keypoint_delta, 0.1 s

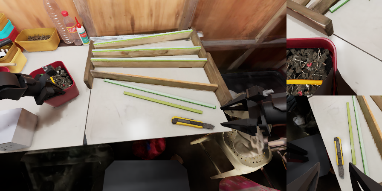R 253 366 150, -68 70 20, 29 1 96, 53. L -341 454 292, 41 83 38, 60 7 -80, 3. Base. Camera 535, 0 85 52, 100 0 0

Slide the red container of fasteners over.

R500500500499501496502500504 L513500477498500503504501496 B500500500
